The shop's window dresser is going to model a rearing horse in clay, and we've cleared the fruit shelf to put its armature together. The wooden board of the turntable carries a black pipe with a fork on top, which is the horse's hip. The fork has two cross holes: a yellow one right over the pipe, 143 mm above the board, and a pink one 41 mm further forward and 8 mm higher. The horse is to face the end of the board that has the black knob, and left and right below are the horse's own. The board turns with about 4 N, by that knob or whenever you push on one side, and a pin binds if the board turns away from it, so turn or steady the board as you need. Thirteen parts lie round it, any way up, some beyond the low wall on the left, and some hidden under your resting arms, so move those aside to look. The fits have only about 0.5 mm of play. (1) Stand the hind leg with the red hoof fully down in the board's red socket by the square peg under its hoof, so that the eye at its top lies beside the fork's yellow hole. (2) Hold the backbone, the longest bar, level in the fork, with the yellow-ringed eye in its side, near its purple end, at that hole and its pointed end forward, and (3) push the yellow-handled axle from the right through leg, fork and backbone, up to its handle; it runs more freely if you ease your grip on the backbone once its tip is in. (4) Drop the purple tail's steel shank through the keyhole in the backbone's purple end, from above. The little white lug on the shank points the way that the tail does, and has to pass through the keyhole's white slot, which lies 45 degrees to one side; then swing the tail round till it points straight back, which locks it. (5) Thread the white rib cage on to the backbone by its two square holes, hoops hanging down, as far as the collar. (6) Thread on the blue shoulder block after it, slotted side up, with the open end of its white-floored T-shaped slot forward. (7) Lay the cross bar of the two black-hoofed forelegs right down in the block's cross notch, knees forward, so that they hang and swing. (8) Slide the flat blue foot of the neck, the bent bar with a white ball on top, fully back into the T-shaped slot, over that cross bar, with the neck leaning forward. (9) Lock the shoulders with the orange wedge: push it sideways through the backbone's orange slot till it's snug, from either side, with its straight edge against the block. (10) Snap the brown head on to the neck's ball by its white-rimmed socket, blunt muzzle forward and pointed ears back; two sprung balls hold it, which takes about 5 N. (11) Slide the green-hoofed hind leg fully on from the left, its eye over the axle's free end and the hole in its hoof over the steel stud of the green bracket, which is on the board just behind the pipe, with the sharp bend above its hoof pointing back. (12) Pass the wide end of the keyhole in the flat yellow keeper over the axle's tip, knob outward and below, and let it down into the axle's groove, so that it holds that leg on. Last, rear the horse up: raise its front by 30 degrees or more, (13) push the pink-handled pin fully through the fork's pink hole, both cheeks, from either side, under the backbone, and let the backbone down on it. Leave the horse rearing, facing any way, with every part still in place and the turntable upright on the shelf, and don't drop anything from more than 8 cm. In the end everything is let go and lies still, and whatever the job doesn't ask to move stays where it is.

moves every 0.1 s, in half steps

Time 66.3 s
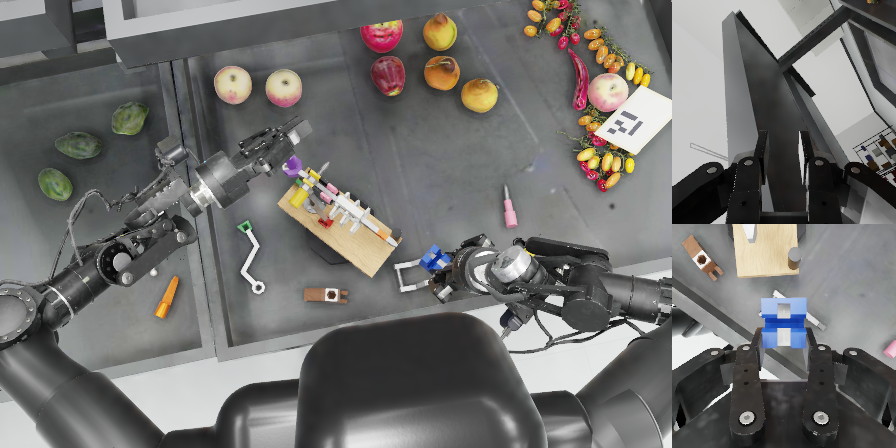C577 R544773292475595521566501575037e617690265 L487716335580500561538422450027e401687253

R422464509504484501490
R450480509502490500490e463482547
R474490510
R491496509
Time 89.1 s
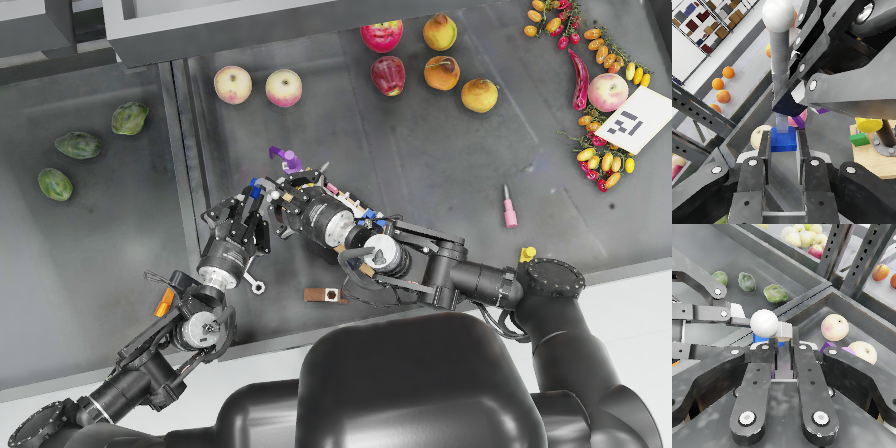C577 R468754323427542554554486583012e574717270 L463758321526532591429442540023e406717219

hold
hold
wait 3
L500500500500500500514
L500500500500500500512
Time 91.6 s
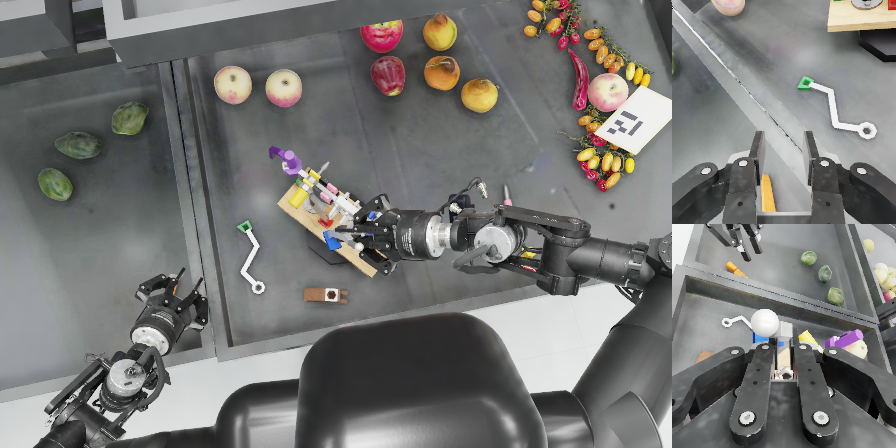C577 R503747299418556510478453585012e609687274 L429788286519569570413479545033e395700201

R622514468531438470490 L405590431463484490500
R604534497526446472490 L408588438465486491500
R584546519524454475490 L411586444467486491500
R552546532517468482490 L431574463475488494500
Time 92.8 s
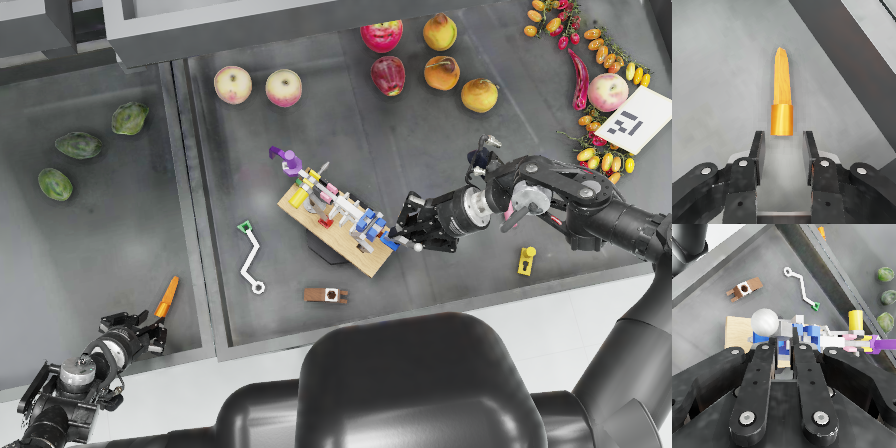C577 R524759302434574489433447552012e608678278 L406816271519586547406501535033e398707206

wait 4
R500500500500500502490
hold
R500502500499502504490
R497500504
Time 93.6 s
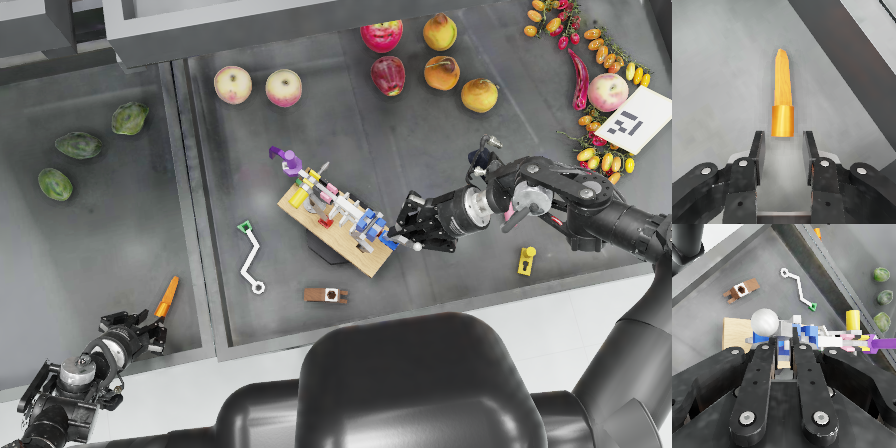C577 R524759302432573490434446553012e608678278 L406816271519586547407501535033e398707206

R493502507e488490510
R488500510499500504490e482488515
R486500510
R488500510
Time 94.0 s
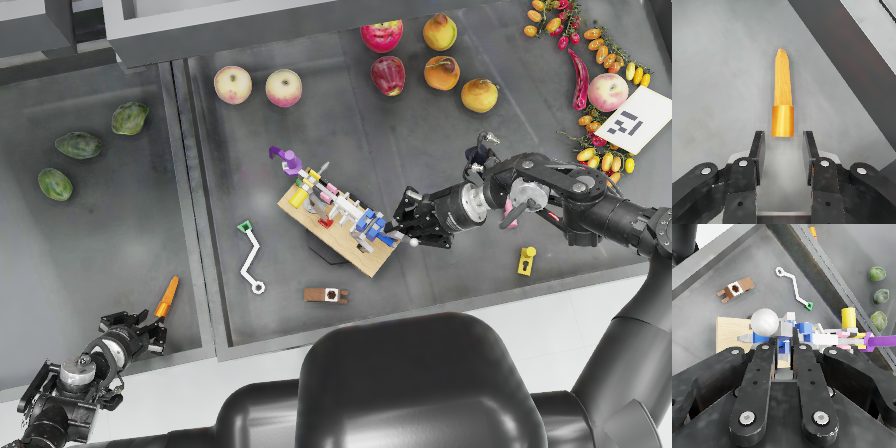C577 R522759304431572490435445553012e605677280 L406816271519586547407501535033e398707206

R489500504
R493500503
R493500503
R493500503e493494505
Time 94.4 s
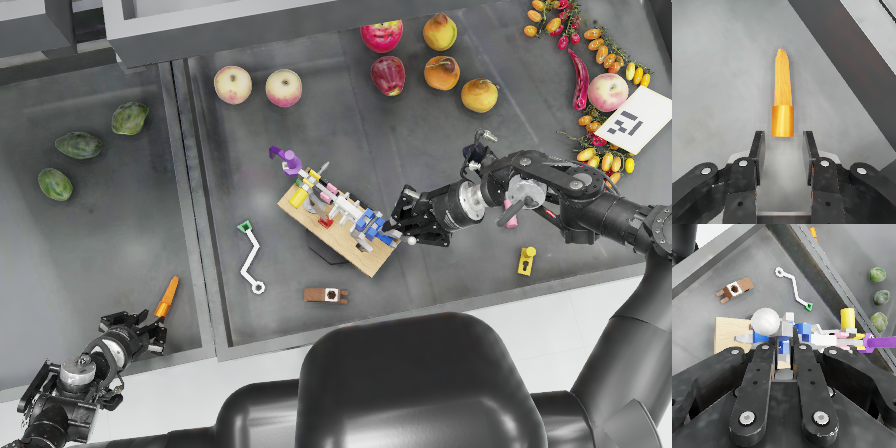C577 R521759304431572489435445553012e604677280 L406816271519586547407501535033e398707206

R494500501e493494505
R496500501
R496500501
R496500501
R496500501
R496500501
R496500501
R496500501
R496500501
R496500501
R496500501
R493500505
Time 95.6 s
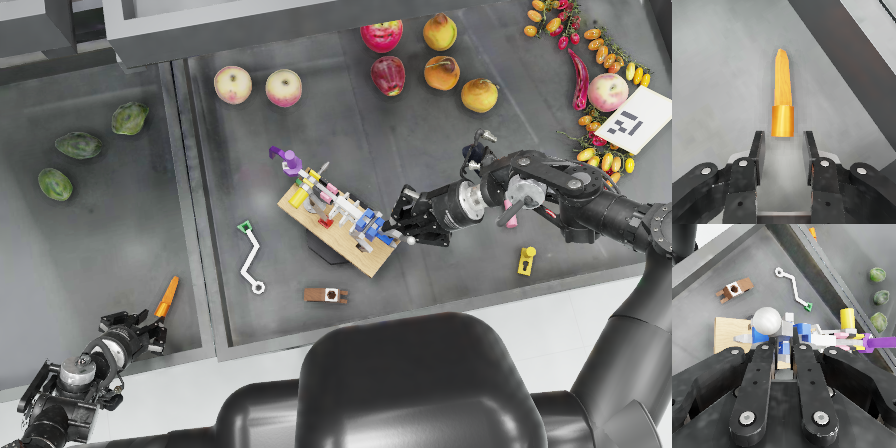C577 R521759304431572489435445553012e604676281 L406816271519586547407501535033e398707206

R489500506
R482500511
R477500519500504502490
R474502522
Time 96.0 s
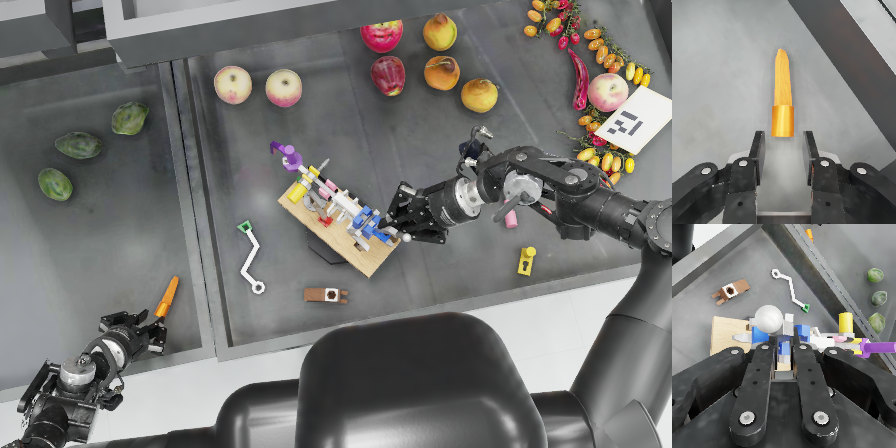C577 R519758306430571489436445553013e602676282 L406816271519586547407501535033e398707206

R472506522
R477510519e471502516
R481514517500502500490e474502514
R485516516
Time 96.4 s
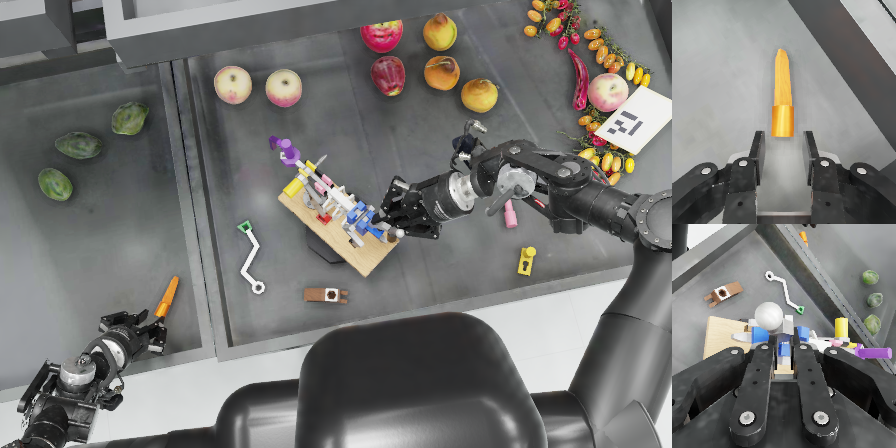C577 R516757307430570488436445554013e600675283 L406816271519586547407501535033e398707206

R490518515
R492518513
R492518513
R494518513
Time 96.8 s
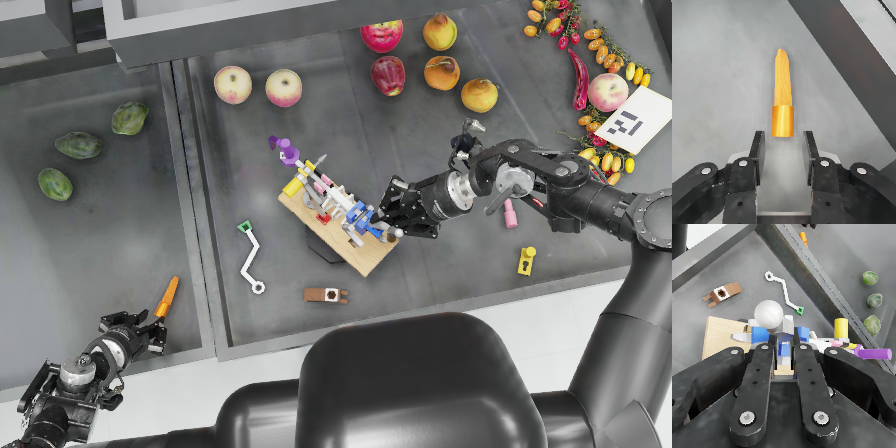C577 R516757307430570488436445553013e599675284 L406816271519586547407501535033e398707206

R494516511
R494516511
R496516512
R496516512
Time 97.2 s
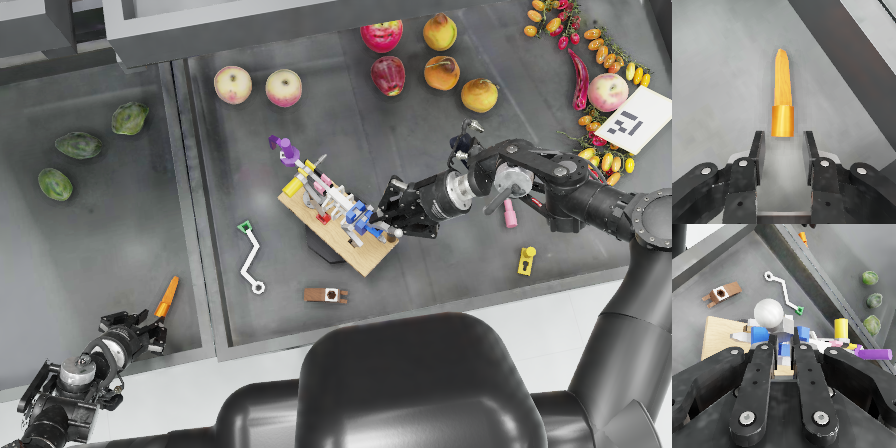C577 R515757307430570488436445554013e599676284 L406816271519586547407501535033e398707206

R498514512
R498512512
R499512510
R499512510
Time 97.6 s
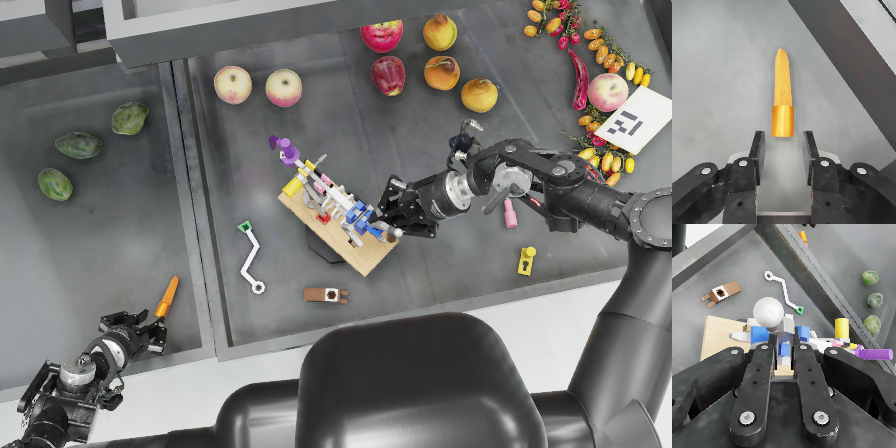C577 R515758308430570488436445554013e598676284 L406816271519586547407501535033e398707206

R500510510
R501510508
R497500506
R499498508
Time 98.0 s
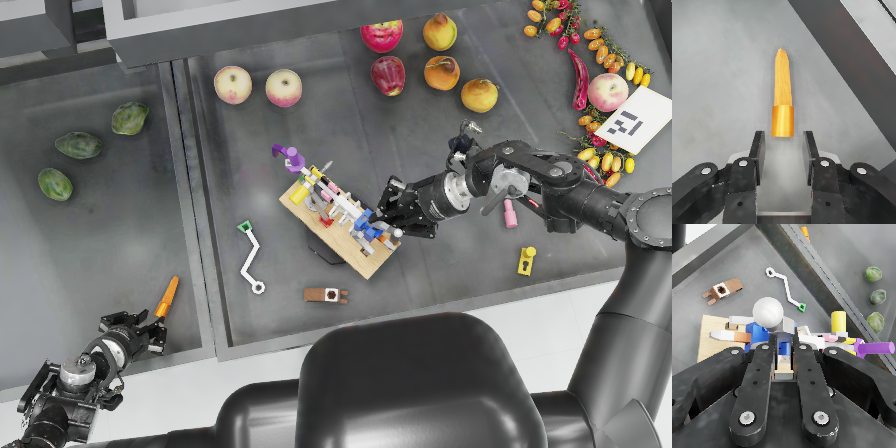C577 R515760308430571489436446554012e598677284 L406816271519586547407501535033e398707206

R499498506
R499498504
R499498504
hold
hold
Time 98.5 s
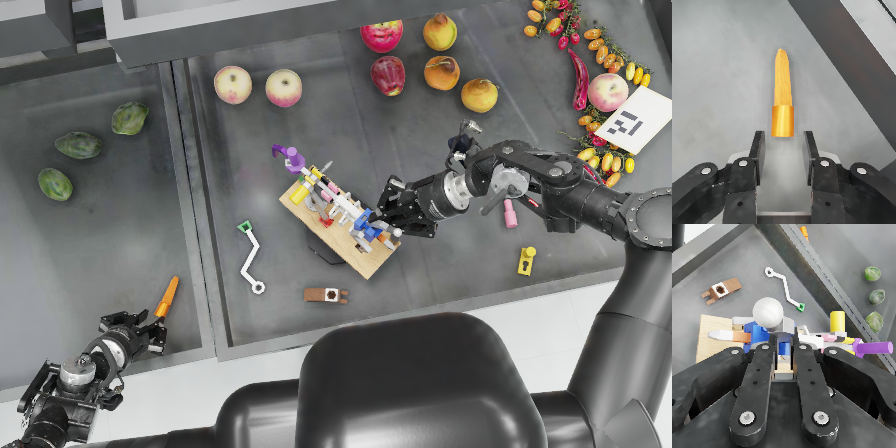C577 R515759308430571489436445554012e598677284 L406816271519586547407501535033e398707207

R502500502500502500514 L501506504
R502500502500502500509 L503512507
R500500498500500500506 L506522513
R499502492 L508530515
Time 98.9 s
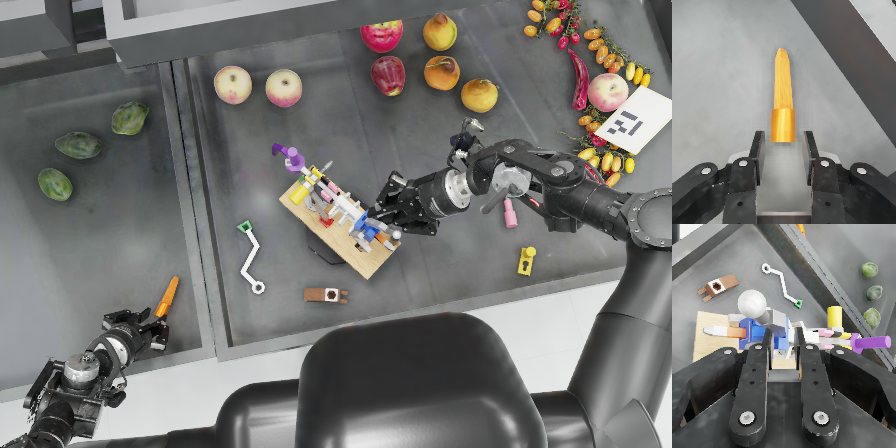C577 R515759310430571491437445555021e598677284 L407819272519586547407501536033e400710209

R499502492 L508530517
R501502494 L508530517
R501502496 L504520513
L503510509
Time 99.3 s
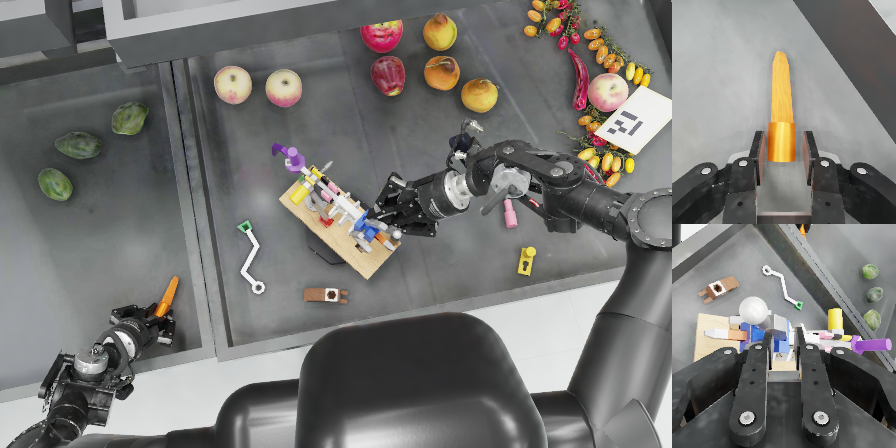C577 R515759309430571490437445554021e598676284 L408824275519586547406501535033e403714212

Re493490505 L500504502498500500467
Re493490505 L502502500498502500467
L500500500500500500479
L498500500500500500479
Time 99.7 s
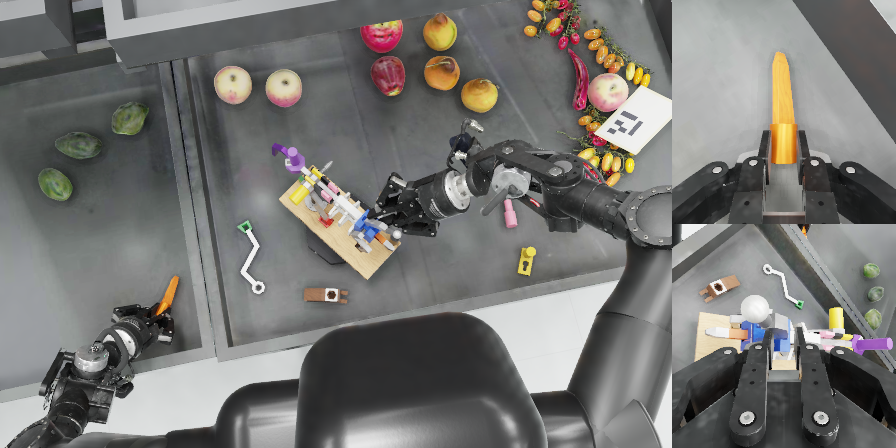C577 R515759309430571490437445554021e598675285 L408824276519586546407502536022e404715213

L500500498500500500479
L500500498
hold
hold
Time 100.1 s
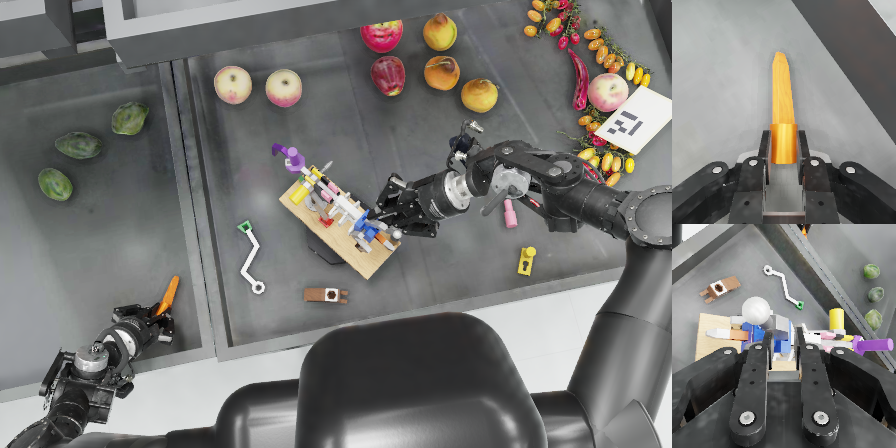C577 R515759309430571490437445554021e597675285 L408824276520586546407502536022e403714213

hold
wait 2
R506496501 L498492498
R510490501 L498484498
R519478507 L501462490
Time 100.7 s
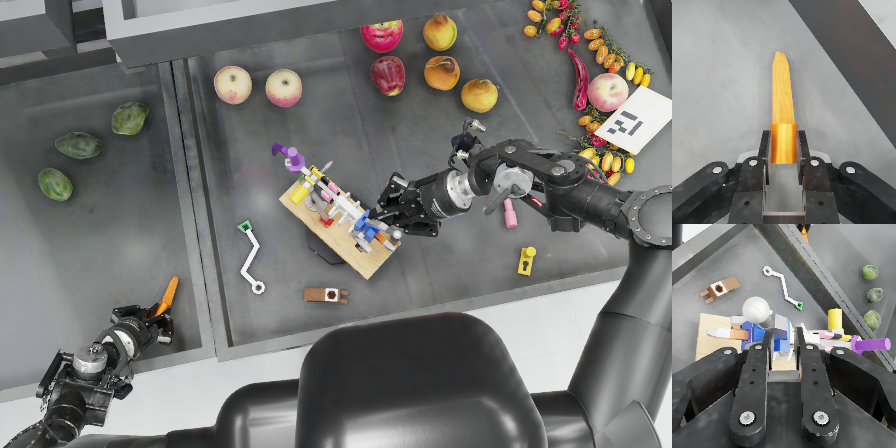C577 R516758309430571490437445554021e598674284 L408822275519586546407502536022e402712211

R525470510502500502500 L506446485
R508456515503502509500 L526428472495504493490
R489446517502502514500 L548416465493506491490
R468444511501504518500 L576414467492508487490
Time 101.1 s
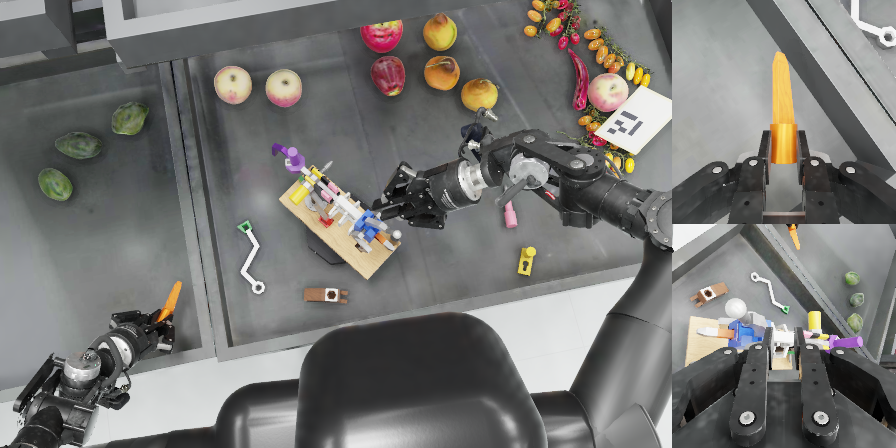C577 R516748311425565491442440555021e601671283 L416807270525587543408507538022e395701204

R458452510501508522500 L600416466489508480490
R464466501497508518500 L616420483487510478490
R477482494494508513500 L624428494485514476490
R490492497497504506500 L632434512486514474490
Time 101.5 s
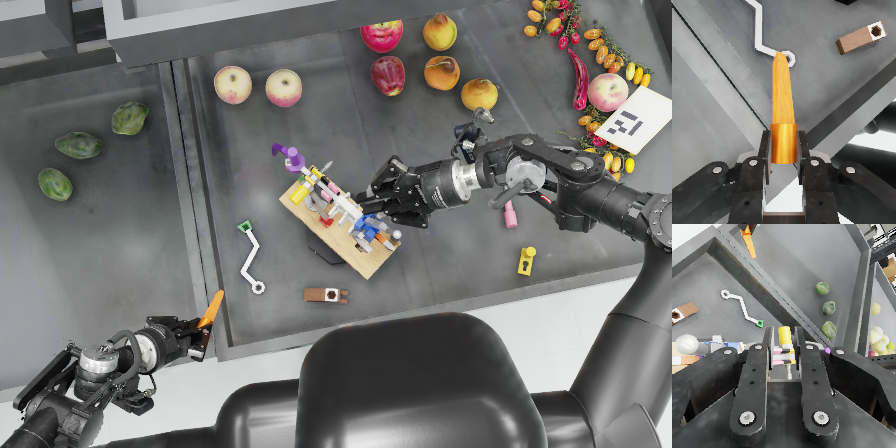C577 R509742311417555493452435558021e602672283 L440792265542586530414527542022e392695204

L634440524486514474490
R504502503 L640446537488514472490
R501502504 L641450541488514470490
R501500504 L643452546486514470490
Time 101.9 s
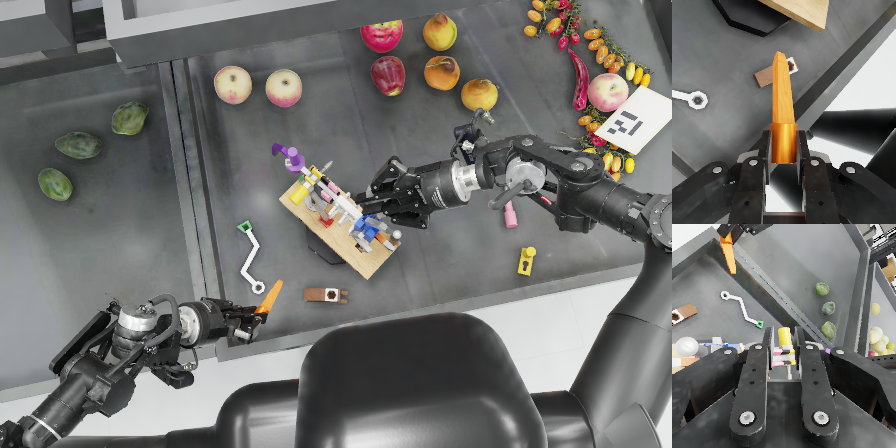C577 R509742311417555493452435558021e602672282 L468782270561578515425549545022e396704215

L640456549486514472490e531538614
L634462552488514474490
L626466553489514476490
L604472546491512480490
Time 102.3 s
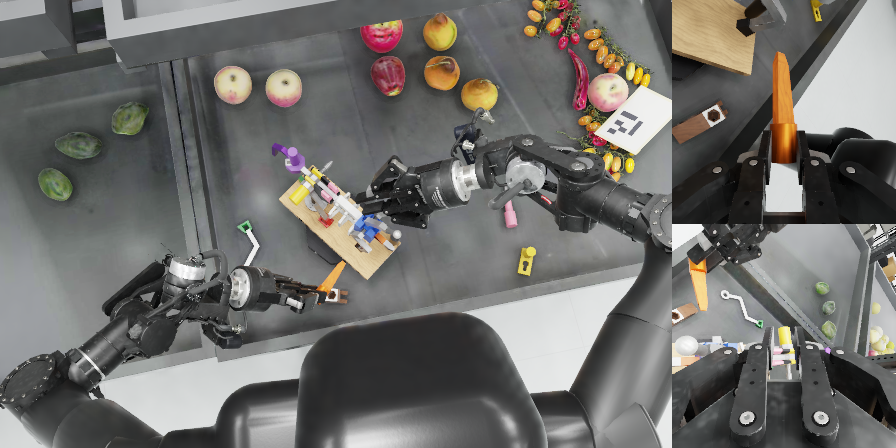C577 R509742311417556494452435558021e602672282 L495775279575566502440567544022e404711235

L583478539494510485490
L548490527497504493490
L528494518
L511498510e502484525
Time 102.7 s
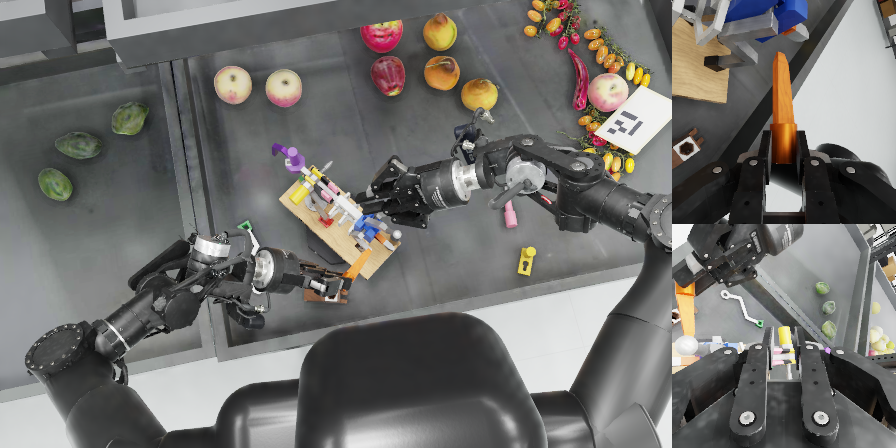C577 R509742311417556494452435558021e602672282 L504773284578562498445571544022e410711245

L506496503e499484520
L497500504
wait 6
L498500500
L496500499
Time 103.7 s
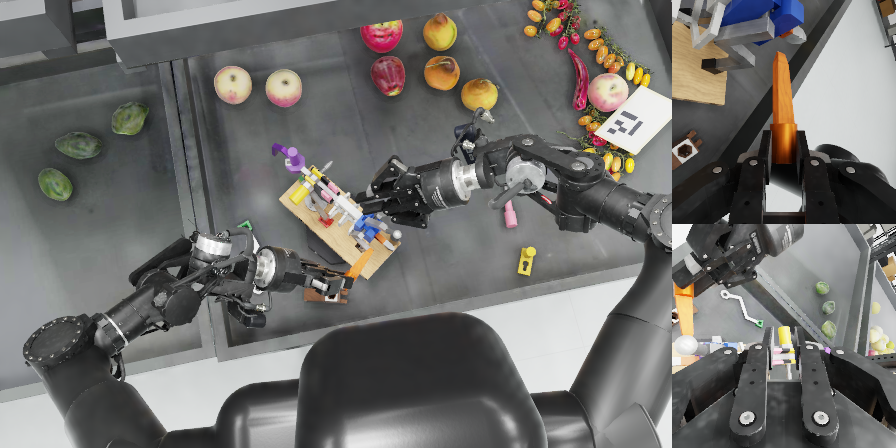C577 R509742311417556494452435558021e602672282 L504773284578562498445571545022e410709247

L496500501
L499500504498500500490e496476524
L502502510e501470535
L502504514
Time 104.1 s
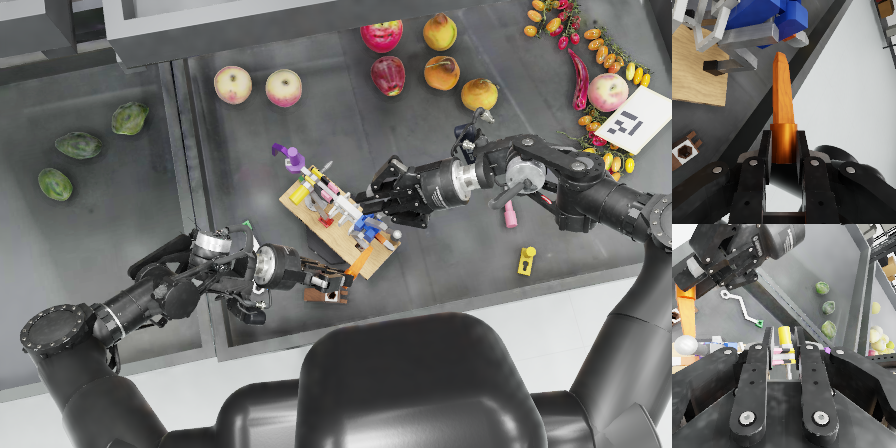C577 R509742311417556494452435558021e602672282 L504773286578562498445571544022e410706251

L510500516
L516498515
L516500515e515480533
L518500515e515474537
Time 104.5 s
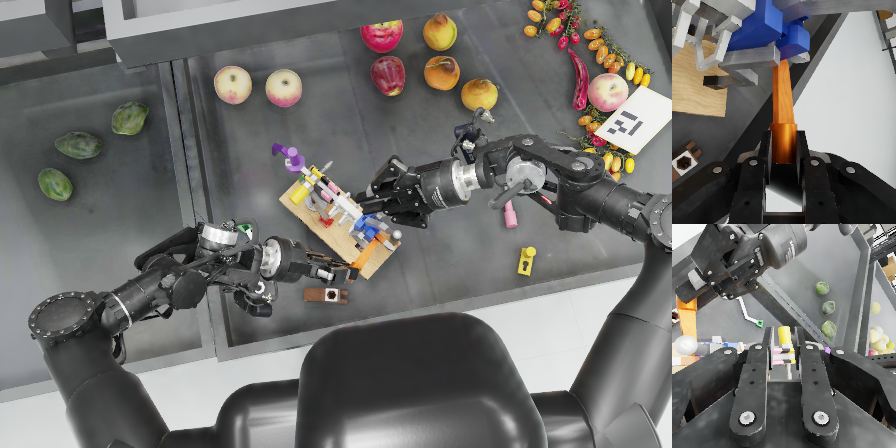C577 R509742311417556494452435558021e602672282 L507773289579562498445571543022e412704255

L512500516
L512498514
L509500507
L507500505e507480521
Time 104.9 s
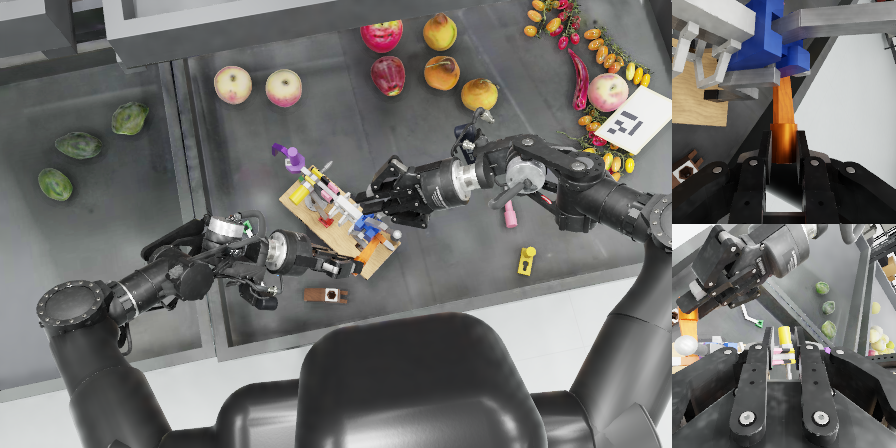C577 R509742311417556494452435558021e602672282 L509773291579562498445571543022e415703258

L504500503e505480519
hold
hold
hold
L502500498500500500509
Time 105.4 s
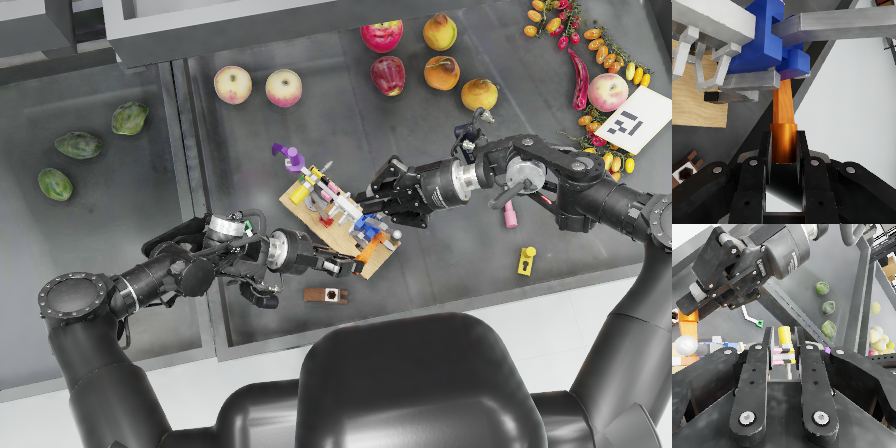C577 R509742311417556494452435558021e602672282 L509773292578562498445571544022e415700261

L502498498
L502498500501500504500
L502500500507500509500e500478514
L500498500509500509500e500474516
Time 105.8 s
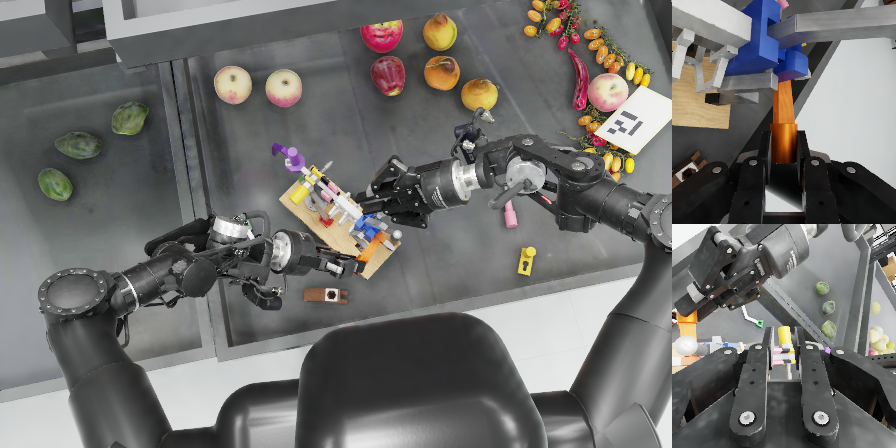C577 R509742311417556494452435558021e602672282 L509773292576565500442568545023e415699262

L498498498509502509500
L500498498505500507500
hold
L500498500497500495500
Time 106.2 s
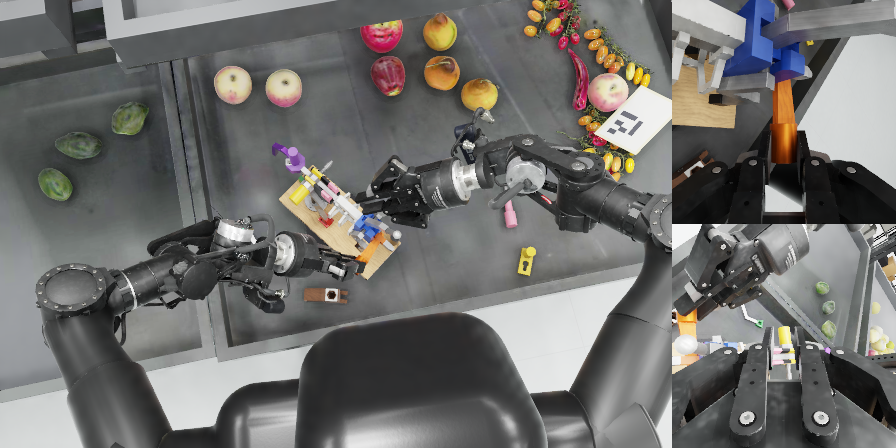C577 R509742311417556494452435558021e602672282 L509773292574567501440565547023e415697263

L500498500493500493500
L500502502
hold
L506502503e508488513
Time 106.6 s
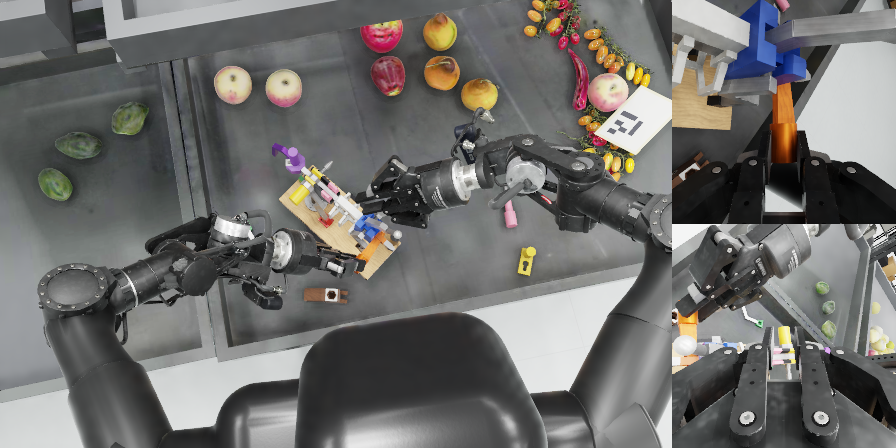C577 R509742311417556494452435558021e602672282 L510773292576565500442568546023e416697263

L507502505e514486516
L508500511
L510500514
L510500512
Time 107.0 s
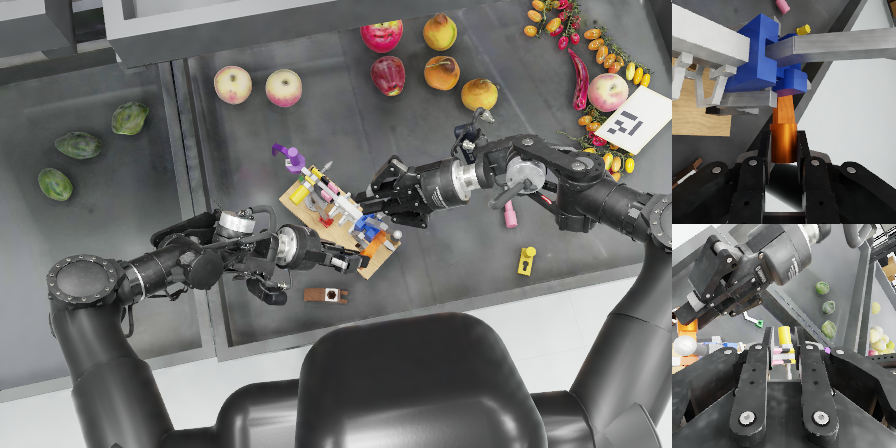C577 R509742311417556494452435558021e602672282 L511773294576565500442567546023e418696266

L509500509
L509498509
L507496507e510488512
L505496505e506488511
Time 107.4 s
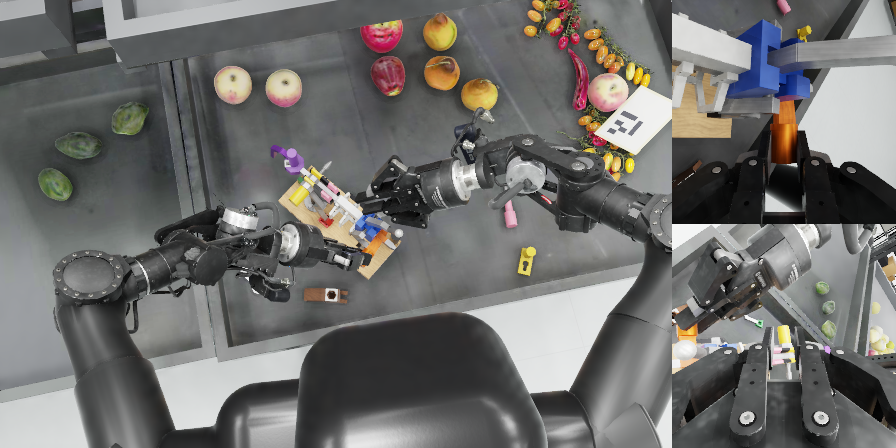C577 R509742311417556494452435558021e602672282 L512773295575566499442567545023e420695267

L503496505
L504496503
L504496503
L504498503
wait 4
L502498500500500498514
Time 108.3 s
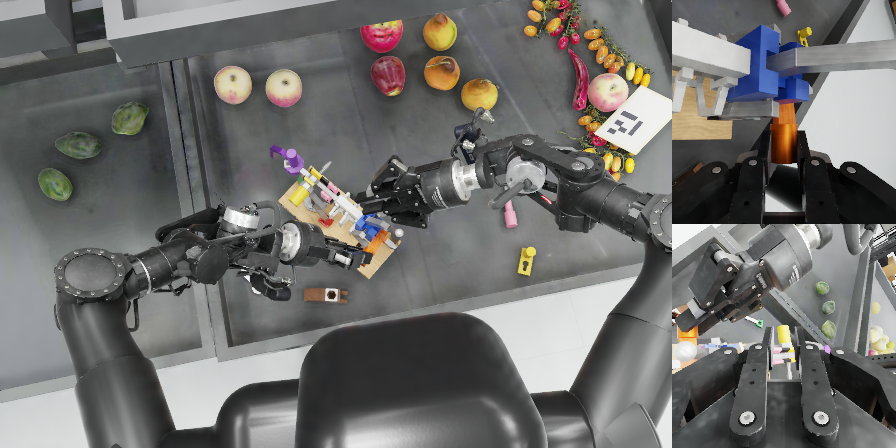C577 R509742311417556494452435558021e602672282 L513773296576565500442567546025e420695267

L500498500500500498509
L498502498
L496504497
L496504497
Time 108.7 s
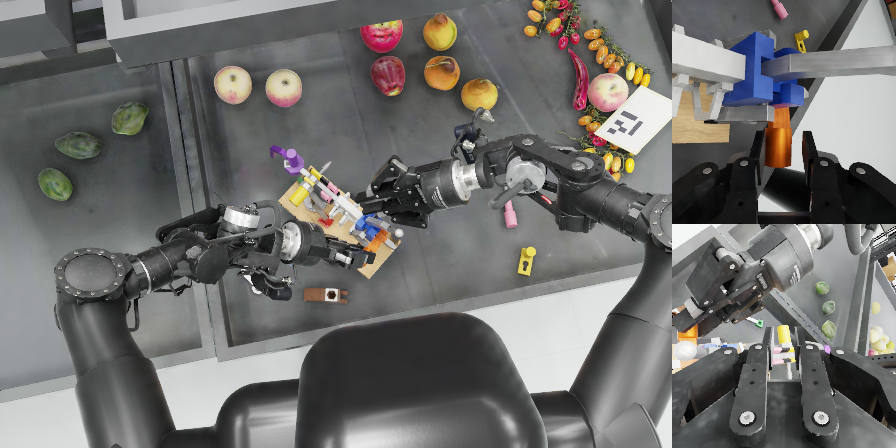C577 R509742311417556494452435558021e602672282 L513772296576565500442568546032e420694267

L496504497
L490498499
L486492498
L476484496502502502500
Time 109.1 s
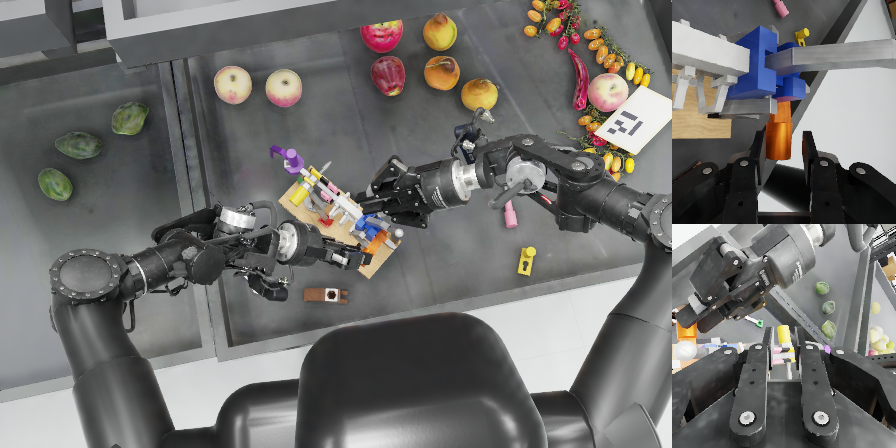C577 R509742311417556494452435558021e602672282 L511771295576565500442568546032e419693267

L471478494504506503500
L462496486515516506500
L459516478523526511500
L462552472534538517506e503488507
